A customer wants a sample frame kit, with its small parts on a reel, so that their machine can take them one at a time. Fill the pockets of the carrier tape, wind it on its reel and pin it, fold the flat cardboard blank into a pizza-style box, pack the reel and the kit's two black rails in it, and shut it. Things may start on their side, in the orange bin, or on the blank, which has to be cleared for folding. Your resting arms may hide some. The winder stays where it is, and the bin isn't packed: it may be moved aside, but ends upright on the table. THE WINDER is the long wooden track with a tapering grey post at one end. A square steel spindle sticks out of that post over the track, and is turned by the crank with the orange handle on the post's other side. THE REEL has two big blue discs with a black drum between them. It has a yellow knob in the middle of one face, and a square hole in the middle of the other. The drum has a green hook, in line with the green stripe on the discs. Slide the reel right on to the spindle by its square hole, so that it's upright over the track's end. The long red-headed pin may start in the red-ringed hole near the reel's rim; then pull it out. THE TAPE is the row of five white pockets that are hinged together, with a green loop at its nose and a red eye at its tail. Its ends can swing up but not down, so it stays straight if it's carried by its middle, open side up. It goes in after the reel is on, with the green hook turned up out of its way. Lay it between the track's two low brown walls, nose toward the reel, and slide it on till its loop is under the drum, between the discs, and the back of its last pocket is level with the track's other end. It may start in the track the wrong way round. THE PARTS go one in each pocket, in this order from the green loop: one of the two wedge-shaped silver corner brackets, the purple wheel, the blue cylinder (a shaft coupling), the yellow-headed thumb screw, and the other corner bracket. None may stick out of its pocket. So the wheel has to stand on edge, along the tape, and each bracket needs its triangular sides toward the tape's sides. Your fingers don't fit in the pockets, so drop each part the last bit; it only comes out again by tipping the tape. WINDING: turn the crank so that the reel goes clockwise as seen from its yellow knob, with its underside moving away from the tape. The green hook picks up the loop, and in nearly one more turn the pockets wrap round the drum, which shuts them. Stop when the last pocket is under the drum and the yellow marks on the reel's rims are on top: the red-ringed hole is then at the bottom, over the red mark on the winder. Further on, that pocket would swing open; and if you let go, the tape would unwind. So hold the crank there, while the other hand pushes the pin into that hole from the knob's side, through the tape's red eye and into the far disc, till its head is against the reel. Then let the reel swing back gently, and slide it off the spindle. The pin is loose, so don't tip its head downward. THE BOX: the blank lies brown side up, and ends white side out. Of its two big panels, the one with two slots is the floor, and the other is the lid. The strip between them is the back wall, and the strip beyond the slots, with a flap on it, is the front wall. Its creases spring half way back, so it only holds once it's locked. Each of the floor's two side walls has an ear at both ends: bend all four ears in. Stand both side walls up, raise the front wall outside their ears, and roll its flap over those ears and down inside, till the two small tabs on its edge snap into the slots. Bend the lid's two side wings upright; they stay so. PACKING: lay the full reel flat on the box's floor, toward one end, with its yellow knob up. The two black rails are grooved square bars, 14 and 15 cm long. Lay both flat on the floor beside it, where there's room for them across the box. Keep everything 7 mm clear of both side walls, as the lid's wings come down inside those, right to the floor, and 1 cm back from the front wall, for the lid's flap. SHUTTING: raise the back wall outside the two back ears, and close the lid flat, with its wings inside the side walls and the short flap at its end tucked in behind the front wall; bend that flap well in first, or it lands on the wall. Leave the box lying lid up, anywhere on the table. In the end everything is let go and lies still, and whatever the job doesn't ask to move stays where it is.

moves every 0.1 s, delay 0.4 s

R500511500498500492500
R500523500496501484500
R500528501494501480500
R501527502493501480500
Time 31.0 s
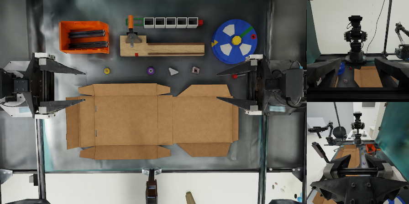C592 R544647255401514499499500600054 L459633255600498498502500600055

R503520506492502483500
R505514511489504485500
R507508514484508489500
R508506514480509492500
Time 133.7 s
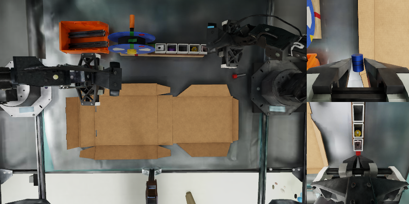C592 R559707290475597500501501600000 L461687261524597500502500600019

R496499502
R496500502
R496500502
R496500502
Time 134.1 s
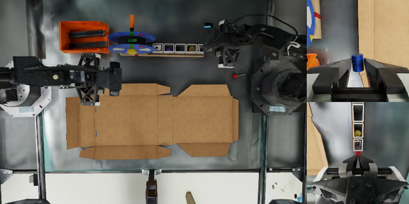C592 R558706291475597500501501600000 L461687261524597500502500600019

R498500502
hold
hold
hold
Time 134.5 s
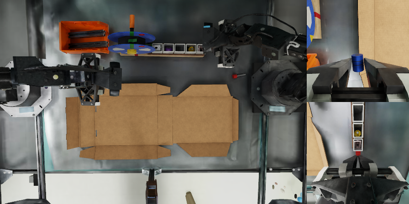C592 R557707291475597500501501600000 L461687261524597500502500600019

hold
R506498500500501502500 L514500500
R511496500500501504500 L530498500
R517495500500501505500 L540496500
R515496499499501504500 L531497499
R512496499499501506500 L531497499
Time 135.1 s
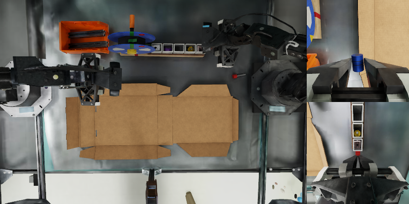C592 R557706291474597500501501600000 L462687261524597500502500600019

R510496497499501509500 L535497499
R509495498499502512500 L541496499
R508497498499502509500 L531497499
R507497498499503509500 L531496500
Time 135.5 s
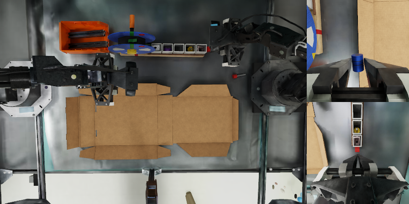C592 R560704291467595500499500600000 L474686261524597499502500600019

R507496496499502511500 L536495501
R508495497498502512500 L541493500
R507497498498503509500 L531494500
R507497497497503510500 L529489504
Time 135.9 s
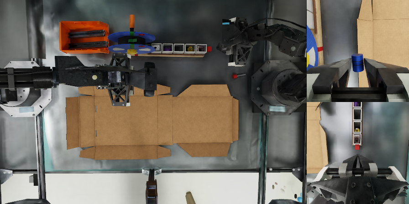C592 R561702291457590500499500600000 L485685261524597499502500600019

R506497495498501512500 L531483510
R507495496497502514500 L535478514
R506498495497502509500 L523484512
R504500495497502504500 L518490522
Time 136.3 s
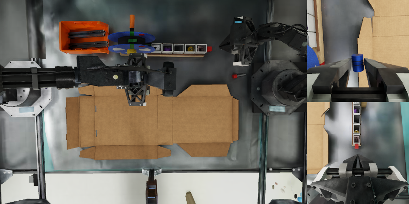C592 R562700292444583501499498600000 L498684261523597499502500600019

R502502494497501501500 L520493530
R501502493 L523493538
R502503493 L517494531
R502503493 L517497530
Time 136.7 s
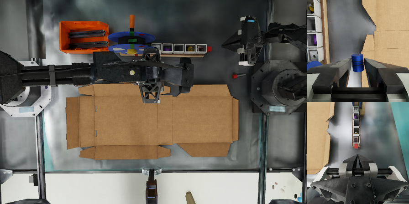C592 R564698292435576502501499600000 L507680264523597500503500600019

R501502495 L520500530
R501501497 L523502535
L516499529
L514505526
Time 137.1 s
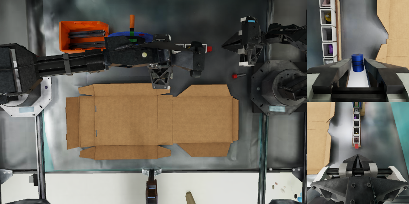C592 R564699292435576501501499600000 L513680274523597500502500600019

L513510522
L513512519
L511509518
L510504516501499497490
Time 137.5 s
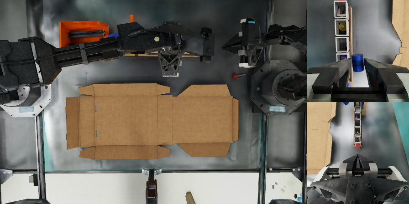C592 R564699291435576500501501600000 L520684284522597500502500600019

L507503512
L504501507
L503500505
L501501505
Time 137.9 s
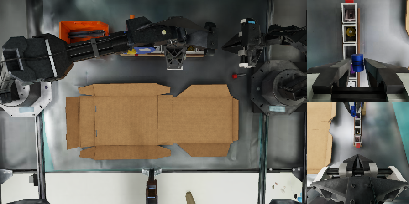C592 R564699291435576500501501600000 L523691289522598499502500600019

L499502505
L498503504
L498504505
L498501505
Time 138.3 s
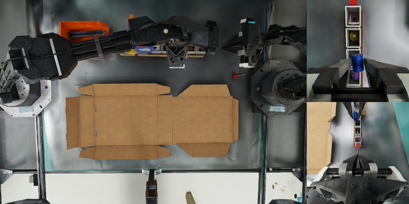C592 R564699291435576500501501600000 L525693290524597500502500600019

L498498505
L498496504
L498496504
L498496504
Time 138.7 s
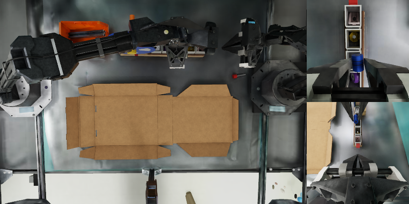C592 R564699291435576500501501600000 L525696290524597500502499600019

L498496504
L499495503
L499494502
L500495500
L501494500
L501493500
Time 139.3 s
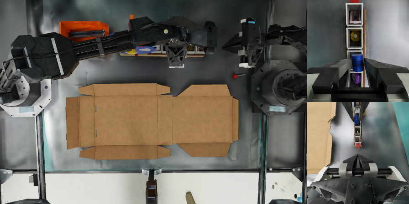C592 R564699291435576500501501600000 L525697291523597500502499600018

L501494500
L501495500
L500498500
hold
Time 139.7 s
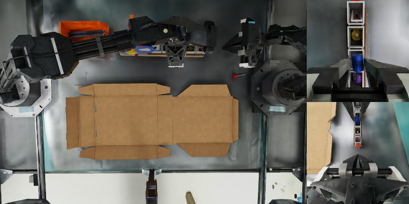C592 R564699291435576500501501600000 L525697291523597500502499600018

hold
hold
hold
L500503501
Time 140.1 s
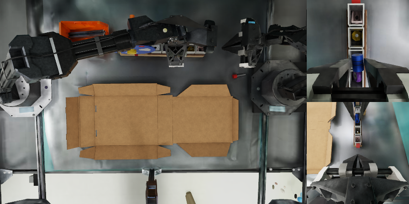C592 R564699291435576500501501600000 L525695291524597500502499600018

L501505503
L501505503
L500505502
L500505501
L500505501
L500505500
L500505500
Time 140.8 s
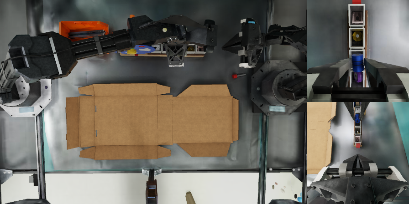C592 R564699291435576500501501600000 L525695292525597501502499600018

L500505500
L500504500
L500504500
L500504500
L500503500
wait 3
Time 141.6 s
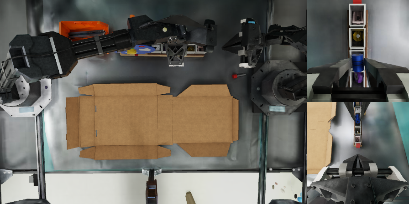C592 R564699291435576500501501600000 L525696292524597500502499600018

hold
hold
L501499501
L501500501
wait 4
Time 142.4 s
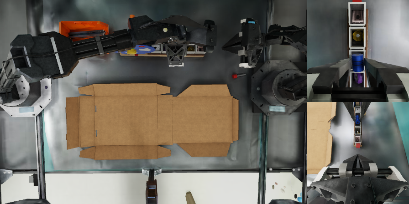C592 R564699291435576500501501600000 L525697292524597500502499600018

hold
L501502500
L501505500
L500505500
L499503500
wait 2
L499501500500501501514
L499501500500501501512
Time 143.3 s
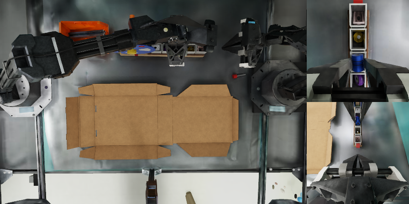C592 R564699291435576500501501600000 L525697292525597500502499600018

L499501500499500501509
hold
hold
hold
hold
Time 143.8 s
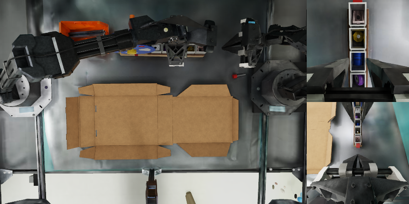C592 R564699291435576500501501600000 L525698292524597500502499600028

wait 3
L500485500500499499500
L499471501499497499500
L499467501499497499500
L499466506497490498510
L499467510495483497510
